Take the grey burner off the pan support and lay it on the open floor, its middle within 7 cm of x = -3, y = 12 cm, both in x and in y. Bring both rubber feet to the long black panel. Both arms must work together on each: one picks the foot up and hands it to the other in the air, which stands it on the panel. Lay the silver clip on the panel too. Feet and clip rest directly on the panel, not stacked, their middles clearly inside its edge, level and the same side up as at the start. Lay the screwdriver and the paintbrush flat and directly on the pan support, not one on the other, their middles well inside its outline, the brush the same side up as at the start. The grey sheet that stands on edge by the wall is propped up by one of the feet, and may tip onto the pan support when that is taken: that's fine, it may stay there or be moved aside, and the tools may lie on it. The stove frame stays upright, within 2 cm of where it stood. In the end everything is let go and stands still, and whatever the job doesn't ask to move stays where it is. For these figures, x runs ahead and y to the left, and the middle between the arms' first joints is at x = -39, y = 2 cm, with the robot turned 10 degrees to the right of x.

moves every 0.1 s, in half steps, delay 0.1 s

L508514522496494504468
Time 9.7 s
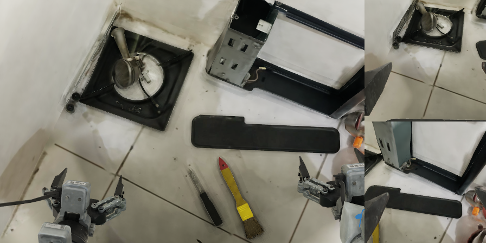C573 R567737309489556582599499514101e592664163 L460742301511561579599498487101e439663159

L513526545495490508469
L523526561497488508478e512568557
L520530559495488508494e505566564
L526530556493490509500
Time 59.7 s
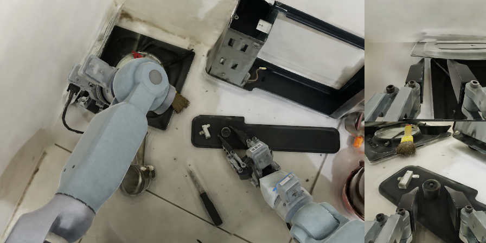C573 R524790332445538574580502559032e603690232 L443782351449583522539499592027e448694253

R505448480496502498500
R496446470492502497500
R483460453481504491500
R478476443475506486500
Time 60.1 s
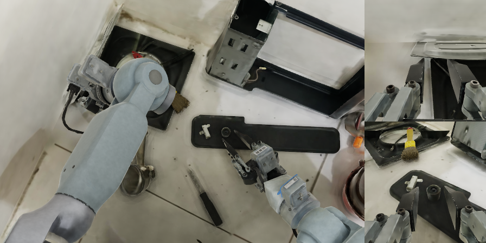C573 R527783326449547572582501557032e613685226 L443782351449583522539499592027e448694253

R467478438473506486500
R469480436473506486500
R471482436475504486500e499498466
R473486436475504488500e492502467
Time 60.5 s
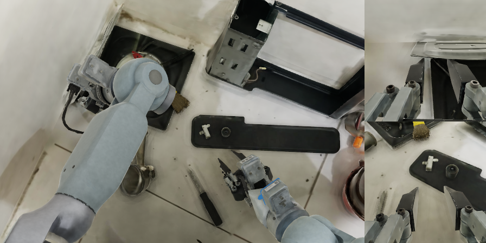C573 R523782314458565564585502553032e616683222 L443782351449583522539499592027e448694253

R476486440479506490500
R476486442481506489500
R483492463488502495500
R484492469492502497500
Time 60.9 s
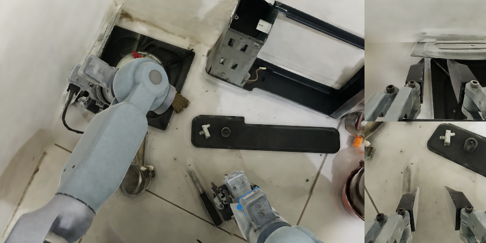C573 R519781302467577554587502550032e614684216 L443782351449583522539499592027e448694253

R491498463489502493500
R483496459490502497500
R490496477
R492500478496502496500
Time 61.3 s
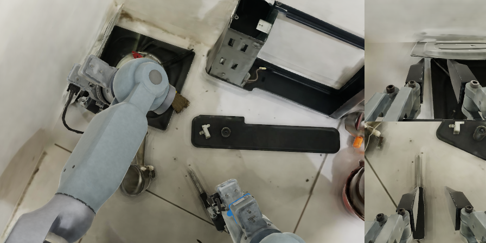C573 R517780295470581550588502548032e612685214 L443782351449583522539499592027e448694253

R494500478494502496500
R488498477494500498500e503500512
R495498482496500496500e507500518
R493496486
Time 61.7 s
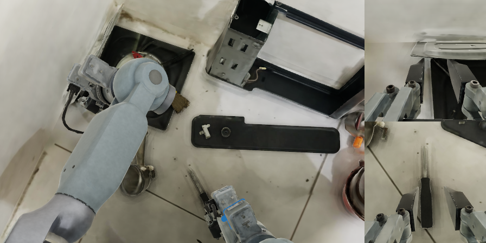C573 R516781291473584548588502547032e611685213 L443782351449583522539499592027e448694253

R493498484496500498500
R495498482
R495498486496500498500e505500516
R497498492e505500518
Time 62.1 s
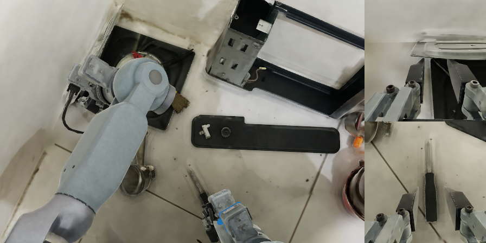C573 R515781288474586545589502546032e611685214 L443782351449583522539499592027e448694253

R498496502
hold
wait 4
R502520502500502500500 L492514503
R504536504 L484526507
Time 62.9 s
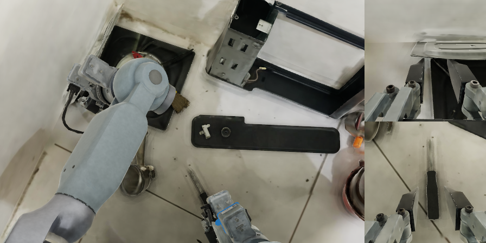C573 R515781288475586545588502547032e611686216 L443782351449583523539499592027e448694254

R504542502500504500500 L482530505
R504524502 L490516503
R500520498e499502516 L494514502e487492517
R498520500e499502520 L494514506e486490521
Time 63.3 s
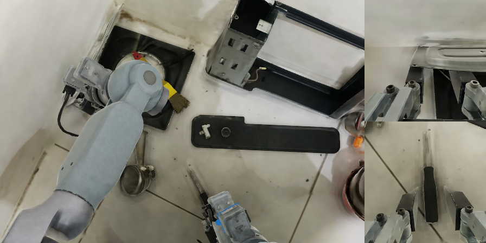C573 R516786289475585546589502545032e609687217 L440787352449583522539499592027e448693255

R504522502 L486510507
R502520500 L492512505
R498518498 L494512504
R498516500 L494510504
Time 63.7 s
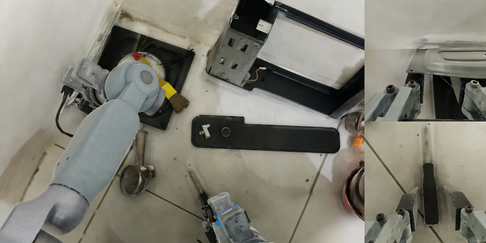C573 R516790289476586546589502545032e609687219 L438789352449583522539499592027e446692258

R500516500 L496510504e491492517
R500512500 L498508504e487490519
R498506500 L496500506
Re501500510 L500500504
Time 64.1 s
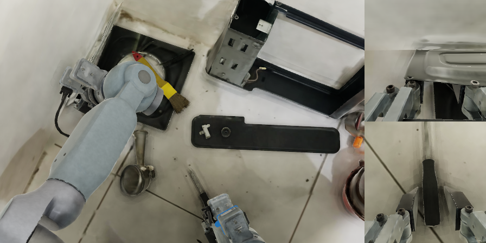C573 R516793289476586546589502545032e608688220 L437791353449583522539499592027e445691260

Re503500510
hold
hold
hold
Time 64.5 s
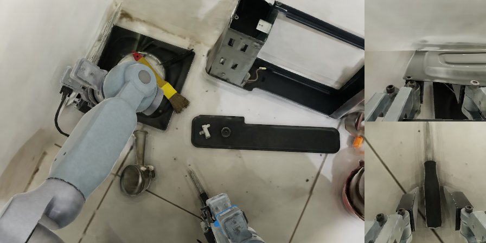C573 R515793289475586546589502545032e608688221 L437791353449583522539499592027e445691260

R502500500500500500467 L500500500500500500473
R502500500500500500467 L500500500500500500472
R500500500500500500478 L500500500500500500482
R498500500500500500484 L500500500500500500482
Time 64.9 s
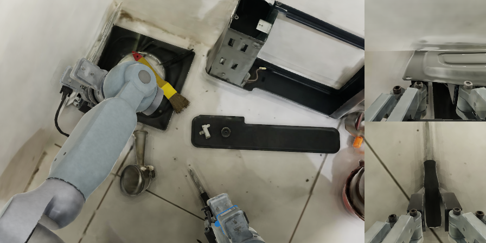C573 R516793289475586546589502545016e609687221 L437791353449583522539499592019e445691260

R498500500500500500484 L500500500500500500482
R500500500500500500484
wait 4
R500472500 L500498500
R500442500 L500496500
R485432513502488504490 L500490500
R472436524507478508490 L500486500
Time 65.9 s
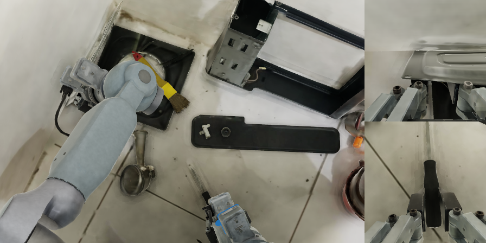C573 R515785289474586545588502548016e612686222 L437790353449583522539499592019e444691260

R467456539511470507490 L506476496
R461474539509464507490 L511470491e478494500
R463488549508468505490e512490579 L520466472500508502490e462500477
R466496559506474502490e500494580 L523464456502514504490
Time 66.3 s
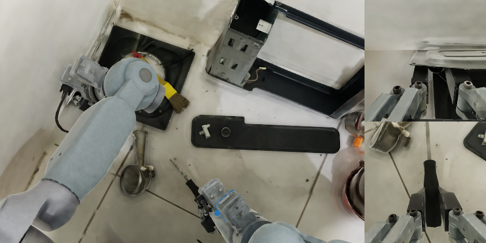C573 R507778297459581542575503566016e615683232 L438784351449583523540500592019e440691257

R462500559504478502490 L528474438502518504490
R462500561504484502490 L527478432502520504490
R466504561502488498490 L525478432504520504490
R466504561500488498490 L525478434504520504490
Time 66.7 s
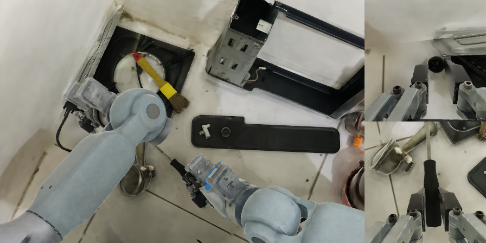C573 R499779308453580538566502575016e612684246 L443779339449580532552499586019e431692245

R465502563500490498490 L529480432502522504490
R470506562500494496490 L533480433502524504490e476500426
R466506561500494498490e463496565 L541482437502526502490e482500423
R468506560500494498490e463490569 L547486436500528500490
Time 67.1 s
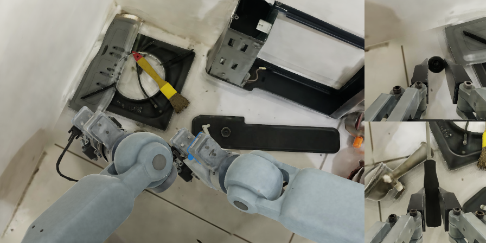C573 R492779319452580535562502579016e605685255 L447775328452578541564499577019e425691234

R471506564500494496490 L548484444502530502490
R466506561500494498490 L556486448502532502490
R466506561500494498490 L563490451500534500490e488492447
R470508562500496496490 L563490455500536500490e492492446
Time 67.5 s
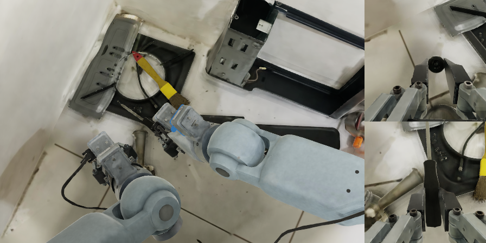C573 R485780331451581532558502582016e596683267 L458772318461576552579499561019e420689224

R471506564500496496490e450480562 L563494457500534500490
R470508562498494496490e449476564 L565494463502534500490
R474518562500494496490 L568496465500534500490
R476528558500496496490 L568496465500536500490e490492479
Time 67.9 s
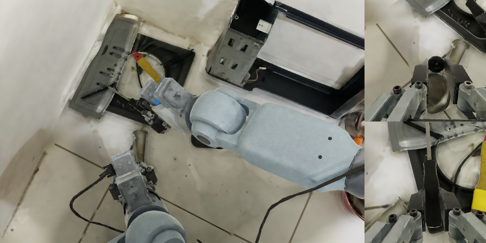C573 R476781345451582530554502584016e585680279 L472770310477575561593499536019e417687217

R492548531 L564496469500532500490e492494478
R503552516 L550500468500526500490
R510552501 L541496479500522500490
R506530498 L521500486500512502490
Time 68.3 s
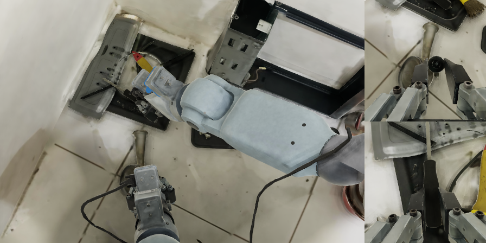C573 R475789349452583529553502584016e576680282 L483769306488575565598499518019e415686216

R502510498 L521498490500510500490
Re501492510 L523498490500512500490
Re501490512 L520496493500510500490
L516496493500508500490
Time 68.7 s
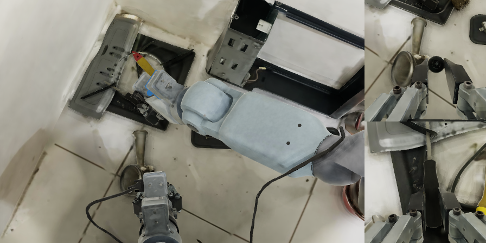C573 R475791349452583529554502584016e574680282 L487769303493575566599500510019e414685216

L516496495502508500490
L516498495502508500490
L514500493500508500490
L512498495500508500490
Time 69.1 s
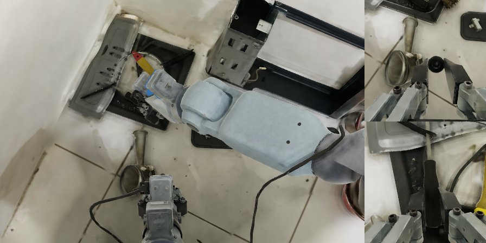C573 R475791349452583529553502585016e574679283 L490769302497575567600499505019e414685216

L508498497
L504498500
hold
hold
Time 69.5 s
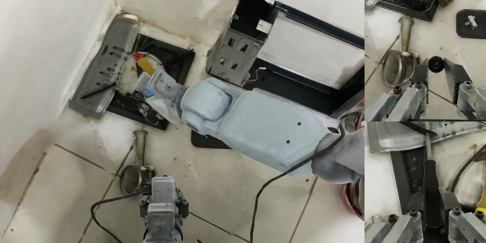C573 R475791349452583529553502585016e574680283 L491769302499575567600499502019e413685216

hold
R504500504500516500490
R507500508500532500490
R498502496498522502490
R491500493498506502490
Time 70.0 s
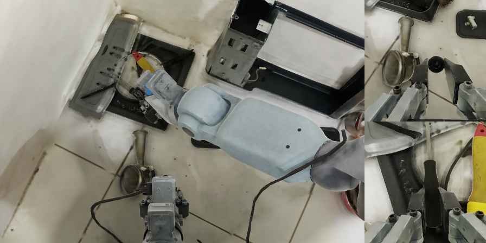C573 R477791351457583535564501577016e574681280 L492769302499574567600499502019e413685216

hold
hold
hold
R498498498500500500514
R498500498500500500512
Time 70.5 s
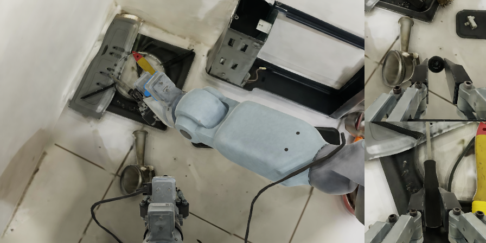C573 R476791350457583536565501576016e574682279 L492769302499574567600499502019e413685216

R500500498500500500510
hold
hold
hold
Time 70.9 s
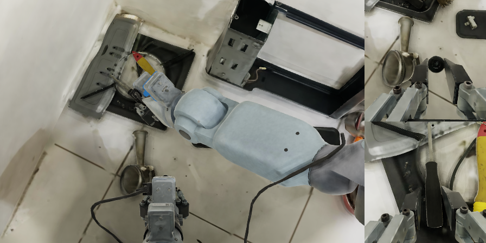C573 R476791350457583536565501576026e575682279 L492769302499574567600499502019e413685216

hold
R502474500
R500448500
R497432492502494506500
R501432482505490510500
R515456463507484514500
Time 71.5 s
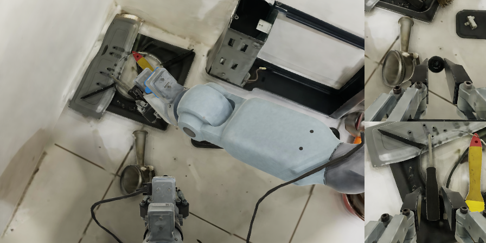C573 R478781348454582536563502577026e584680279 L492769302499574567600499502019e413685216

R518470449509478517500e582476494
R525486434509476515500e579476490
R527488436511474515500
R524486438509474517500
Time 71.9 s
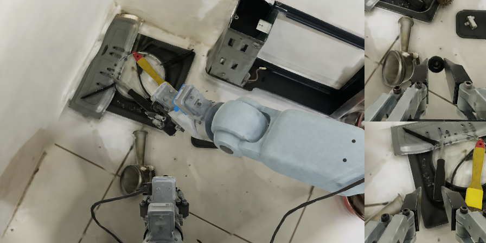C573 R482776340441574534552502586026e598677277 L492769302499574567600499502019e413685216

R529492436509476517500
R528490438509476517500
R529492434509476515500
R530490440509476515500
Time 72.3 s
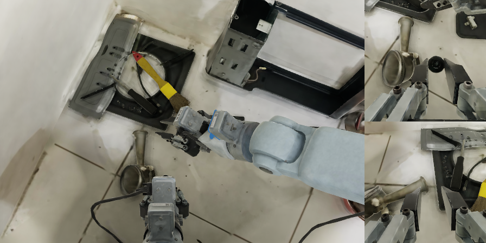C573 R488773328427563527535500594026e609673272 L492769302499574567600499502019e413685216

R530492438509476517500e536494469
R532492440509478517500e530498468
R536496443509478515500
R524498470505488508500
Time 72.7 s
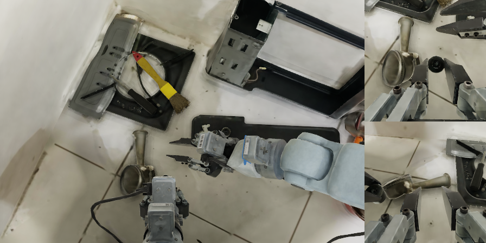C573 R493770315415550518519497598026e616672267 L492769302499574567600499502019e413685216

R518500473504490506500
R513494461507484512500
R519502458505484510500
R516506477502492504500
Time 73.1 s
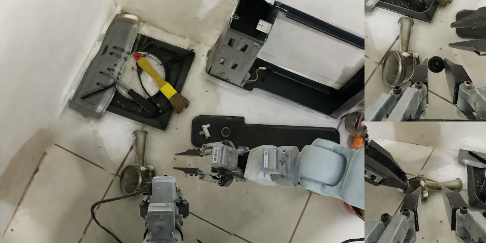C573 R497768307410542510508493599026e618671266 L492769302499574567600499502019e413685216

R505502482504492504500
R496498476504490506500
R496502476502492506500
R497502480502492504500e495512486
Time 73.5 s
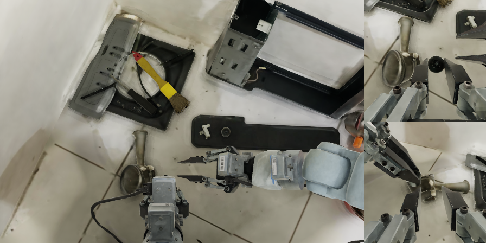C573 R497768304408539507503490599026e618671265 L492769302499574567600499502019e413685216

R499502482502492504500e497512484
R497496488502496506500
R497498486502494504500
R499500486502494504500
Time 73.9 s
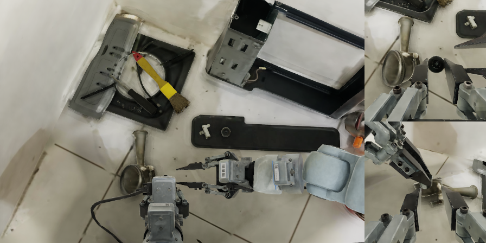C573 R497767301407536504499489599026e618673263 L492769302499574567600499502019e413685216

R500502494
R502504496
R500502496
R500502494
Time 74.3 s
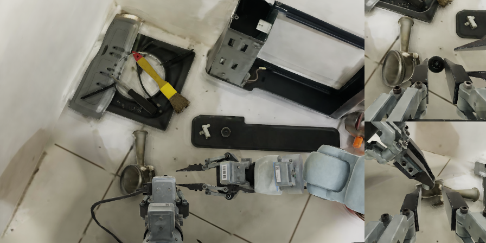C573 R497767300406535503498488599026e617673263 L492769302499574567600499502019e413685216

R500502494
R500502496
R500500498
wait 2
R488506499500500500507
R480508499500500500507
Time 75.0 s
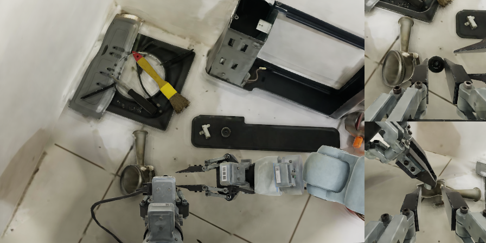C573 R496768300406535502497488599028e616674263 L492769302499574567600499502019e413685216

R478508500500500500505
R490508503
R492508503
R490508503e493512488
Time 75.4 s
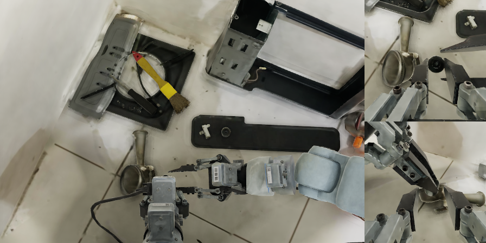C573 R493769299406535502497488599032e614675264 L492769302499574567600499502019e413685216

R488508501e491514487
R488506503
R488506505
R492504505
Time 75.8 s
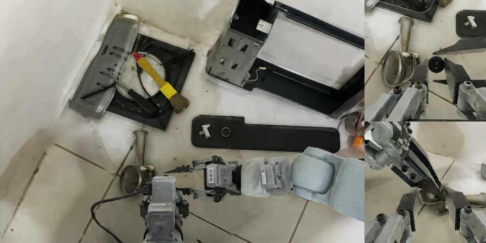C573 R490770299406535501497488599032e612677262 L492769302499574567600499502019e413685216

R498502504
R500502504
R500500504
hold
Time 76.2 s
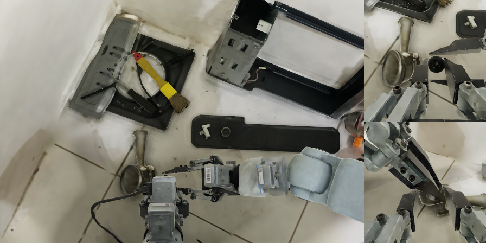C573 R489770299406535501497488599032e612678262 L492769302499574567600499502019e413685216

R500500502500502500468
R500500502500500500467
R500500500500500500479
R500500500500500500483
